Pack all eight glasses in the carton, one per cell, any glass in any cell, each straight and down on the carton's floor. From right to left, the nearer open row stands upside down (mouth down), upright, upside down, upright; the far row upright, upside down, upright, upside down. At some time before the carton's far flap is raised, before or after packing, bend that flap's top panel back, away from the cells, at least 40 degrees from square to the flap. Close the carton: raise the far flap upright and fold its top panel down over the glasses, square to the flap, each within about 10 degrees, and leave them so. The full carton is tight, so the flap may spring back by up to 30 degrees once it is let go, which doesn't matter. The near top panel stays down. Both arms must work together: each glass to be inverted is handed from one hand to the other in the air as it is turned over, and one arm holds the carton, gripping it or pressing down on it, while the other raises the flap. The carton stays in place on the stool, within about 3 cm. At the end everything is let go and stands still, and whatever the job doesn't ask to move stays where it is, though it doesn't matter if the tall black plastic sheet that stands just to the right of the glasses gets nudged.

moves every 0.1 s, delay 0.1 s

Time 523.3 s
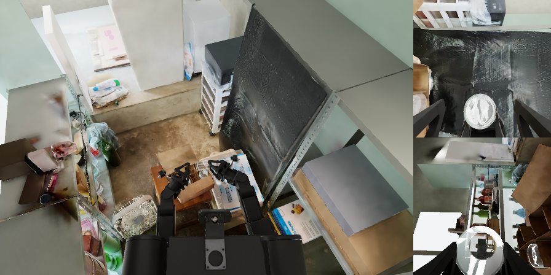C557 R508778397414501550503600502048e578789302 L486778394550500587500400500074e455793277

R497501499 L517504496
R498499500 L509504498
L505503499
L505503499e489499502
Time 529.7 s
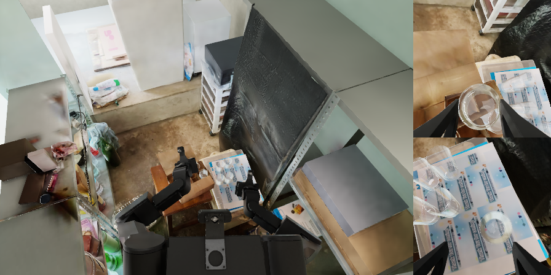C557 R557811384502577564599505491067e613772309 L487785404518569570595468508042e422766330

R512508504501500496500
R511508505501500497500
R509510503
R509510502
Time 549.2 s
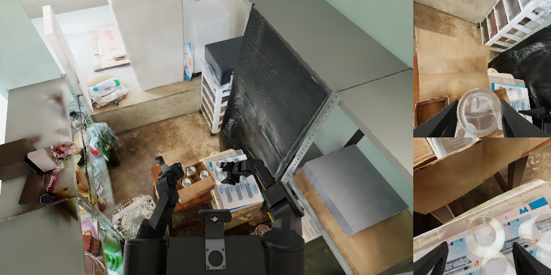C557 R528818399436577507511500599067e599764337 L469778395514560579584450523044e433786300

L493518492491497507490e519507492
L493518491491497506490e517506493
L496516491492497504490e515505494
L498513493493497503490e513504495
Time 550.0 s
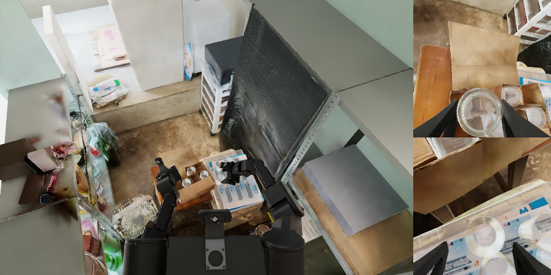C557 R528818399436577507511500599067e599764337 L463784391500571570588467533044e439788298

L504507498
L504507498
L503506498
L501503499
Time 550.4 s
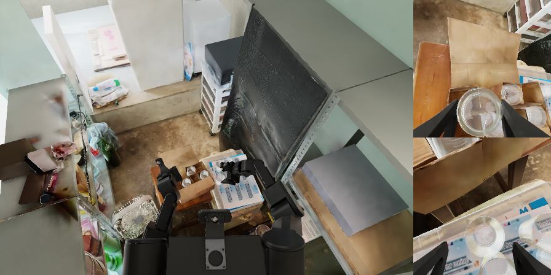C557 R528818399436577507511500599067e599764337 L464785390501572569588467534044e440789297

hold
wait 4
R498503500 L495504501
R495505501 L489508502
R493507502 L487512501498501500490
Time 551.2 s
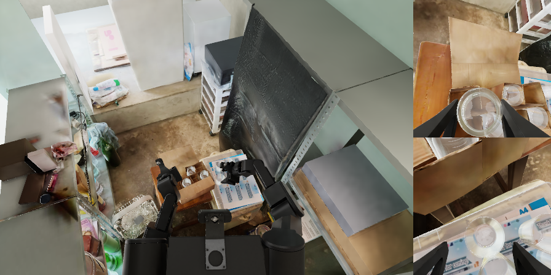C557 R528819399436577507511500599067e599764337 L464786390501572570588466534044e441789297

R493507503 L486513501
R496508503 L483511502
R499509501 L483510502
R500510500 L485508502
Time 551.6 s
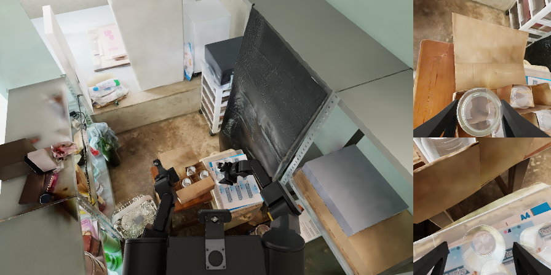C557 R525821399436577507511500599067e597764338 L461790391502573569588466534044e439789294

R498510500 L486506503
R498507500 L488504504
R498504500 L488503504
R500502501 L489502505
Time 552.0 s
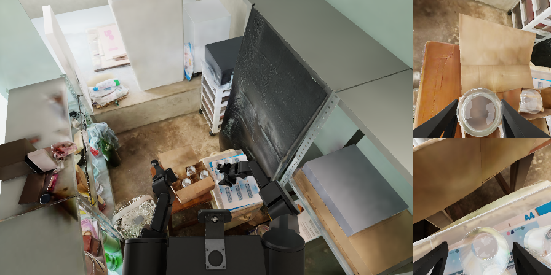C557 R524824399436577507511500599067e595764339 L458793392502573568588466534044e437788294

R502502501 L490500506
L494502504
L495504502
L495504501
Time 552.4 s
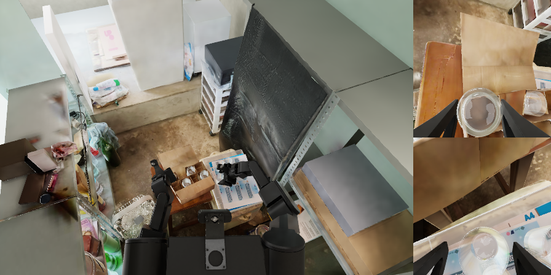C557 R525824399436577507511500599067e595764339 L457794393502573568588466534044e437788293

L498504500501503504490
L501505499503506507490
L502506498503508509490
L503506498502509509490
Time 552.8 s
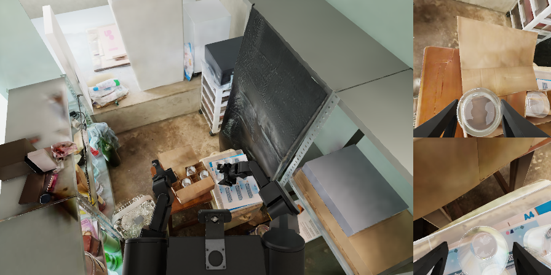C557 R525824399437577507511500599067e595764339 L458795393501571571591470529044e436788292

L500503499502505506490
L496501499501502503490
L496501499
L496500500
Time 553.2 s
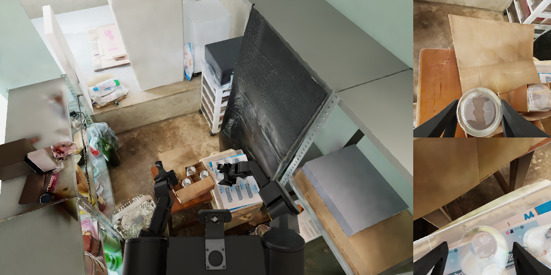C557 R525824399437577507511500599067e595764339 L459796393502569572594474523044e434788291

L496500500
L496500500
L497500500
hold
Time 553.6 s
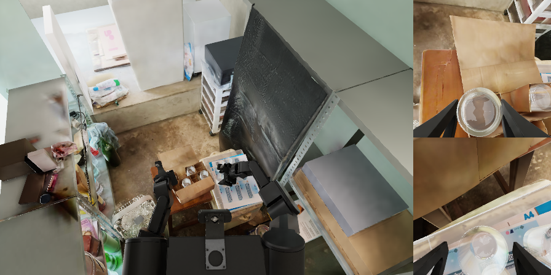C557 R525824399437577507511500599067e595764339 L458796393501569572594475522044e433787291

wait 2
L502502500501504504490
L505504499502509508490
L507507498502511510490
L507508497502511509490
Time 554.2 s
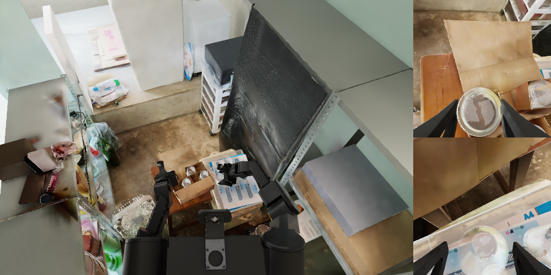C557 R525824399437577507511500599067e595764339 L459797393502568574597481514044e429786291

R500500500500500500472 L507507497502511509490
R500500500500500500472 L506507497502511509490
R500500500500500500483 L506505499502511510490
R500500500500500500491 L506504501502511510490
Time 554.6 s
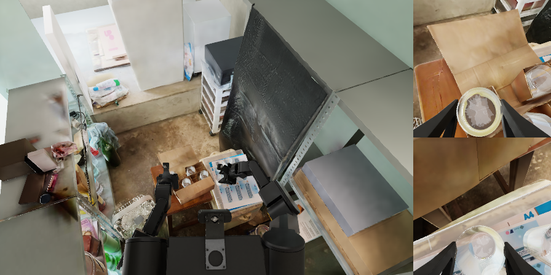C557 R525824399437577507511500599049e595764339 L462799392506566575600494498044e424784290

R500495500500500500491 L506506501502506505490
R500490500500500500491 L505509500
R499475501 L505506499
R499462500 L505504498
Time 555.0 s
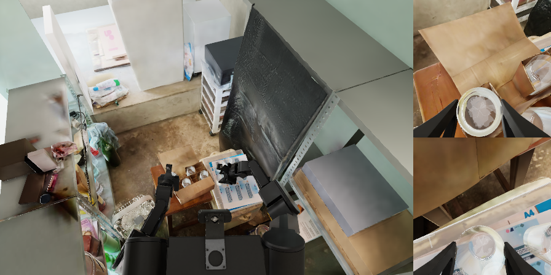C557 R525823399438579506511502599049e595764339 L463801392507565576600501490044e421783290

R500455503503500503490 L505501499499500500514
R504457501503500502490 L505501500500500500514
R510470502 L505500501500500499511
R510468504501505500490 L505500500
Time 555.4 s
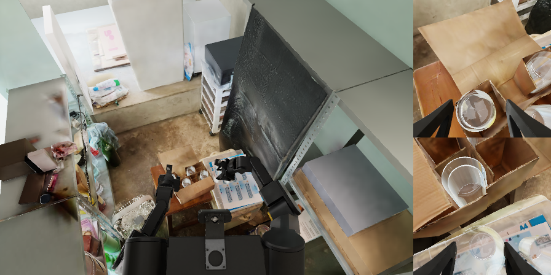C557 R521809398436577505510502600049e597763338 L463801392506565576600502490056e421783290

R508462503499509499490 L505500500
R507456502501509500490 L503500501
R505452500499512500490 L497484502500499497510
R504450500497516499490 L492469502500498495510
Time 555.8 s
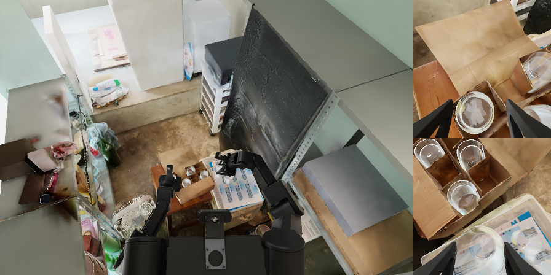C557 R522796400440579510523505597049e599763338 L464802391507566575600500490058e421783290

R493457499498515499490 L482465509504494488506
R483468499498515499490 L473470514506491484500
R473481500497516500490e487501508 L464484511503489484500
R460485499498514501490e479501513 L465490508502490484500
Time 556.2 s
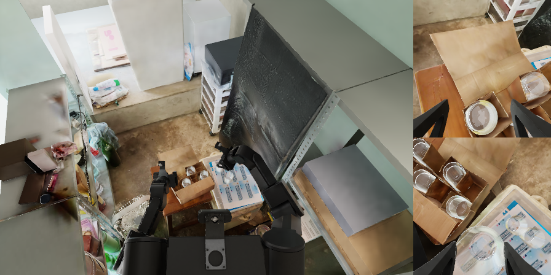C557 R521783403448583521549509587049e598763338 L459793394513563577598482498066e421783289

R463493496497512497490 L464494506501490484500
R461487501497514499490 L464498505500490484500
R459486501497514500490e467497519 L463497505500489484500
R461488501496513500490e471490522 L466497505500490485500
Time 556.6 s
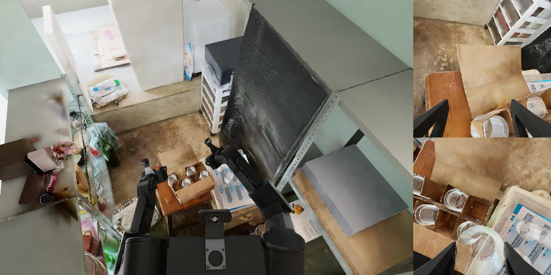C557 R508782404456586527569513571049e587765342 L447789397518557580590458509066e421783286

R478490501499506498490 L478499503500493491500
R482495502499505500490 L482500503500494491500
R488502504498508499490 L483498503501494488500
R485504503497507499490e490488514 L478497504501493489500
